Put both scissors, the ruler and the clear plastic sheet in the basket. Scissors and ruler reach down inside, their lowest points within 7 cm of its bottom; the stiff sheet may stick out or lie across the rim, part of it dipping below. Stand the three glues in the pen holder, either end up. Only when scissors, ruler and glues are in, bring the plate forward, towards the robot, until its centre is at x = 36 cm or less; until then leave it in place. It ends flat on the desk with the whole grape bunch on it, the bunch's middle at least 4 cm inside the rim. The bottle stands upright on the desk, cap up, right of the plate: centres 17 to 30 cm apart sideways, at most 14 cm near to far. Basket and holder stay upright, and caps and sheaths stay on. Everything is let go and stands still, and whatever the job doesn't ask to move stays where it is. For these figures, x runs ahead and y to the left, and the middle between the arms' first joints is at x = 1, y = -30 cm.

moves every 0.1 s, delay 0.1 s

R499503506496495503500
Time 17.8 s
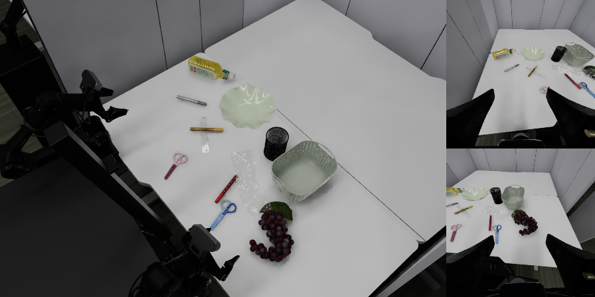C555 R501749344560554559570500428100 L414747468571553547556497417100

R498505513492491506500
R497508519487487509500
R496507523485485510500
R496506526484485510500
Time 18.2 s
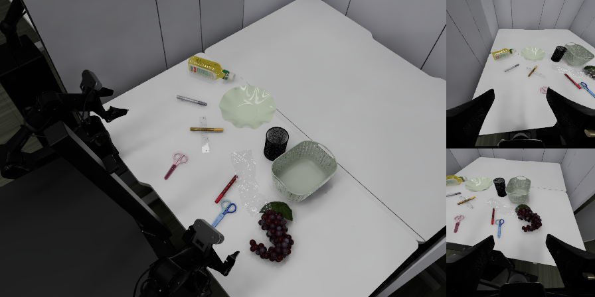C555 R500752348550565558577498436100 L414747468571553547556497417100

R496506527483486509500
R496506529483486509494
R496506532483486508494
R496507536482486507494
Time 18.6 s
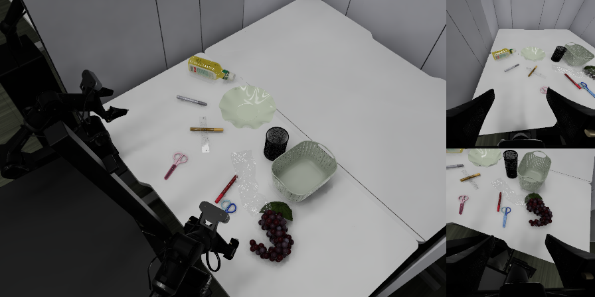C555 R498756356531581549586497450096 L414747468571553547556497417100

R496509538482486507500
R496510541483487506495
R496511543484488506500
R496509537488490504500
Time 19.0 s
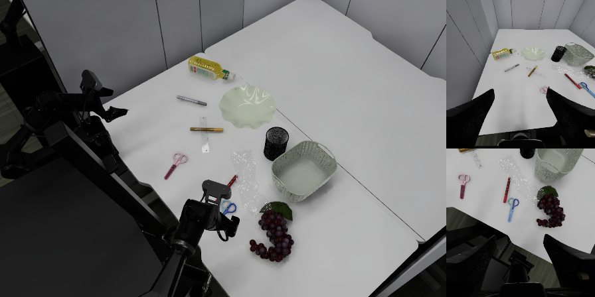C555 R496759367517593533593496464090 L414747468571553547556497417100

R495510538491491503495
R495511540492491503495
R495512544491490503500
R497509535494492502500
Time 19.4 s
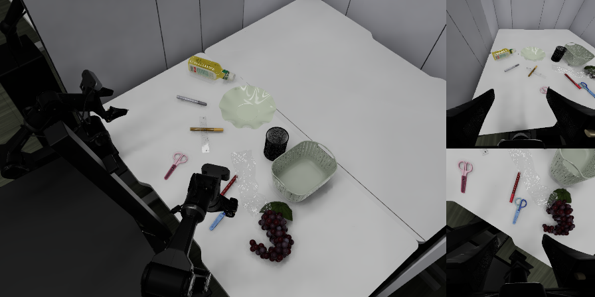C555 R495763379509597521597496474085 L414747468571553547556497417100

R496511535495493502495
R495511538496494502495
R494513543496493502500
R496510535498494501500
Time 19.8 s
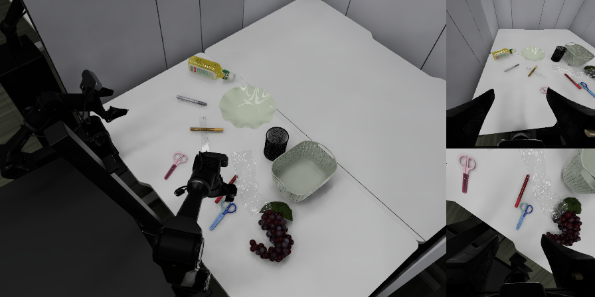C555 R494768390505599514598498481081 L414747468571553547556497417100

R496511535499494501500
R495512538499494501500
R494514544499494501500
R495511535500495501500
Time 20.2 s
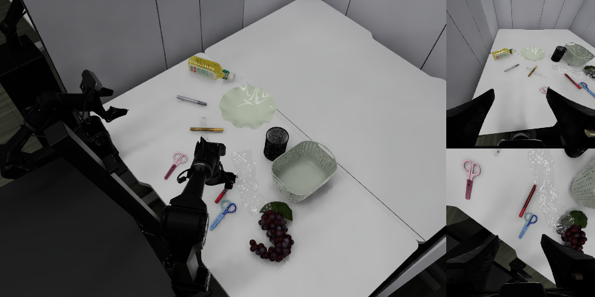C555 R492772401503599511599499487081 L414747468571553547556497417100

R495511535501495501491
R495512538501495501491
R494514544502495501500
R495511535502496500500
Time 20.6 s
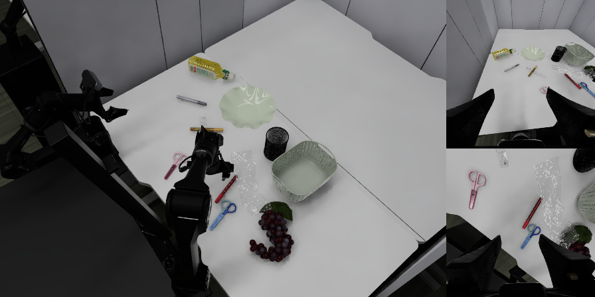C555 R491776413501599511600500492072 L414747468571553547556497417100

R495511535502496500500
R495512538503495500500
R494514544504495501500
R495512535503496501500
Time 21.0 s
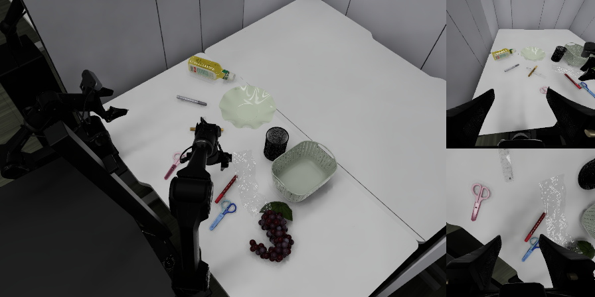C555 R490780424500599513600500495072 L414747468571553547556497417100

R495512535504496500491
R494512538504496500491
R494514543505495500500
R495511535505496500500
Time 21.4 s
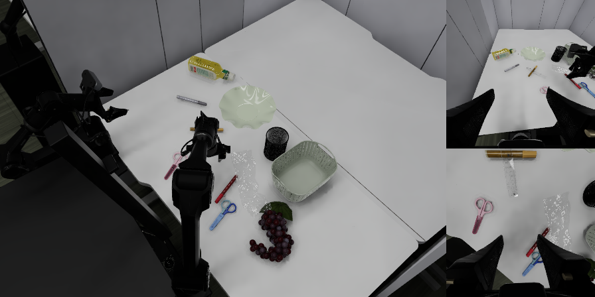C555 R489784434499599515600501498064 L414747468571553547556497417100

R495511535505496500500
R494512538506496501500
R493514544507496501495
R494511534506497500500
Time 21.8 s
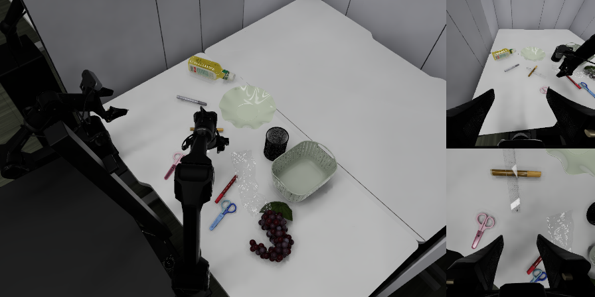C555 R487789447498598521600502502063 L414747468571553547556497417100

R494511535506497500494
R494512538507496500500
R494512540508496500500
R495511534507497500500
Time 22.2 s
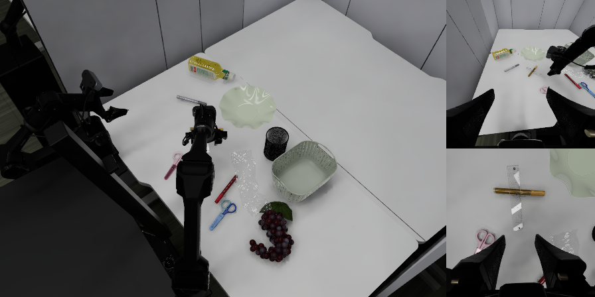C555 R486794459497596527600502505057 L414747468571553547556497417100

R495509529507497500500
R495506525506497500500
R496505522506497500500
R496504519505498500500
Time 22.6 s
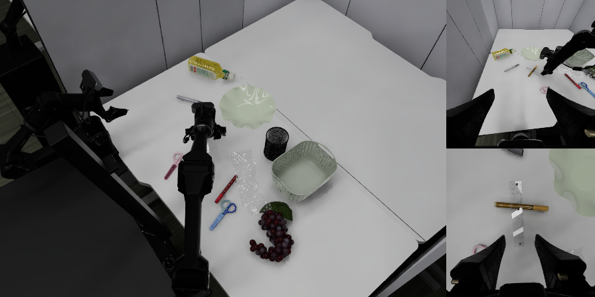C555 R485797467496595532600501507057 L414747468571553547556497417100

R497504516504498500500
R497502514504498500500
R497502513504498499500
R497502512504498499500
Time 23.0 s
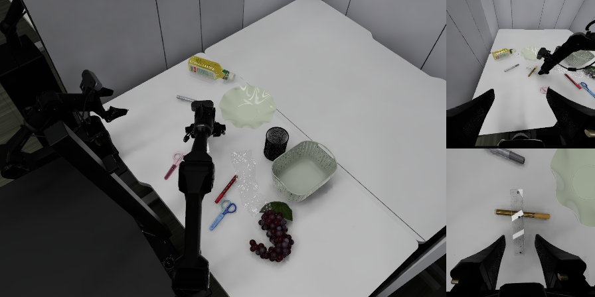C555 R484799472496593535600501508057 L414747468571553547556497417100

R497502513504499500500
R498501511503499500500
R499500508
R499500505
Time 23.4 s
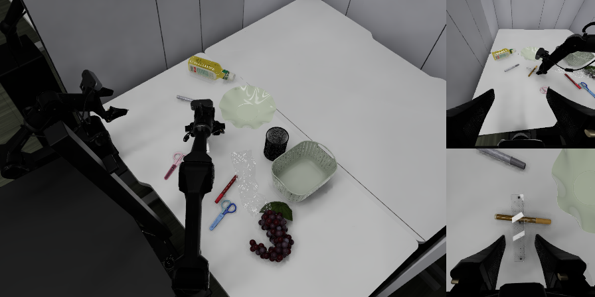C555 R484800474496592538600501509057 L414747468571553547556497417100

R499500503
R499500502
R499500502
hold
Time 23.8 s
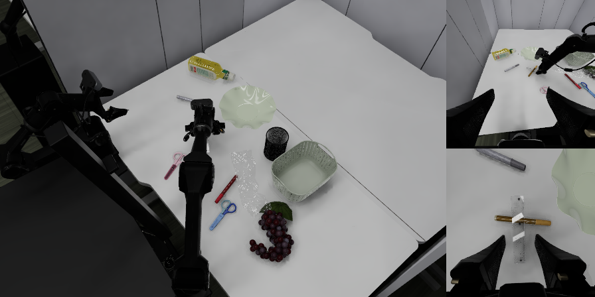C555 R484800475495592538600501509057 L414747468571553547556497417100

hold
hold
hold
R498507501
R498512502500499500500
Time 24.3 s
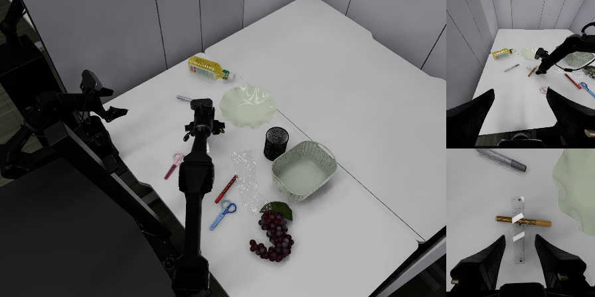C555 R483800475495592539600501510057 L414747468571553547556497417100

R497515503
R498512502
R499509502
R500507501
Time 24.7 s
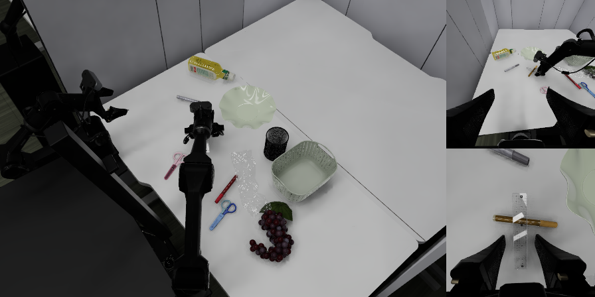C555 R482805475495592538599501511057 L414747468571553547556497417100

R500506501
R500508500
R500512498
R500513497
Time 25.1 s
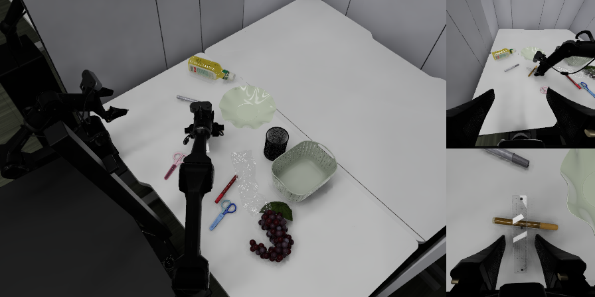C555 R482805477495592540599501511057 L414747468571553547556497417100

R500510497
R500507497
R500505497
R500504497
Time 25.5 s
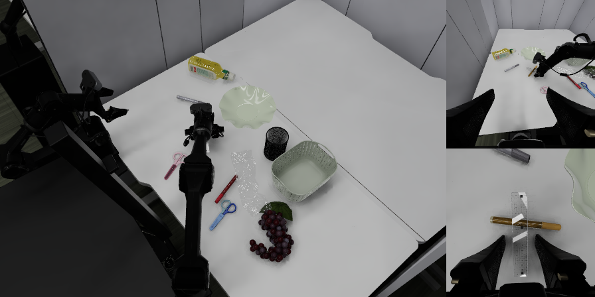C555 R482807477495592540599501511057 L414747468571553547556497417100

R500504497
R500503498
R500501499500499500460
R500500499500499500460
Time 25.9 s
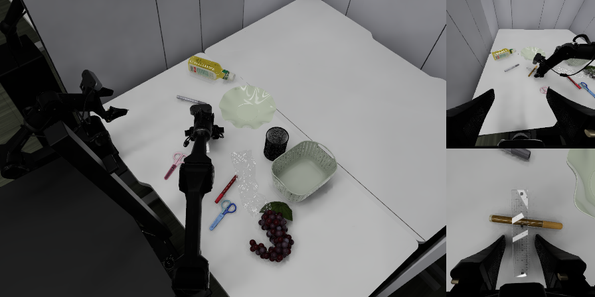C555 R482808476495592539599501511049 L414747468571553547556497417100

R500500500500500500460
R501499500500500500472
R501499500500500500472
R501499500500500500472
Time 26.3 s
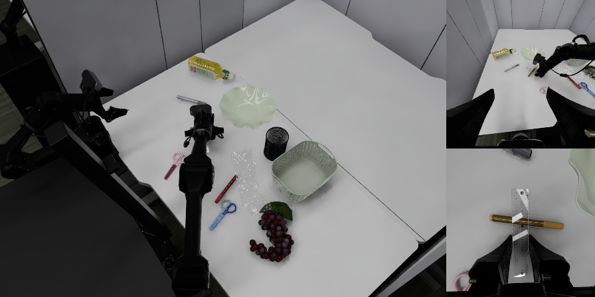C555 R482809476495592539599501511029 L414747468571553547556497417100

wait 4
R501480499500501500490
R503462498
R516448491498508501490
R528438487499514502490
R538448484499519503490
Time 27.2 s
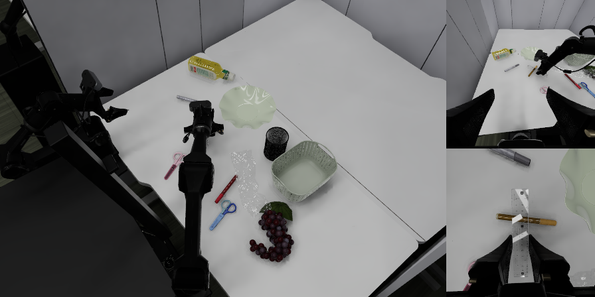C555 R483800474494593537600502509029 L414747468571553547556497417100

R544462481498520503490
R540477480497518503490
R538483478497518503490
R537481478498518503490
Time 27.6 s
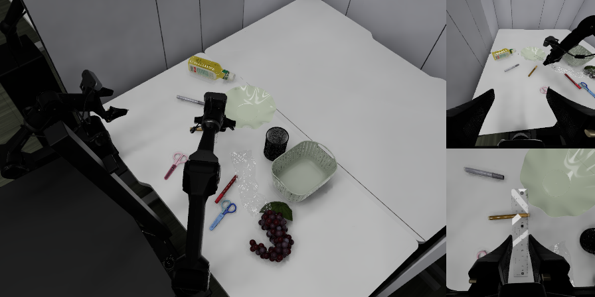C555 R494787469498593537599506489029 L414747468571553547556497417100

R535480480498517502490
R537479481499518502490
R538479479499519502490
R535482480499517502490
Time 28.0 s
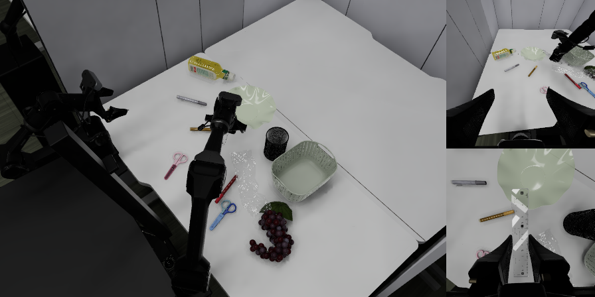C555 R505781464502593536595509471029 L414747468571553547556497417100

R537484479499518503490
R539485478499519503490
R534488480499517502490
R535489478499518502490
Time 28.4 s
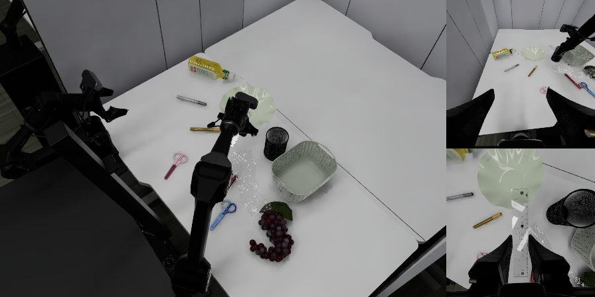C555 R516776458506593535588512454029 L414747468571553547556497417100

R537490477499519503490
R533492480499517502490
R536494478499518502490
R538495476499519503490
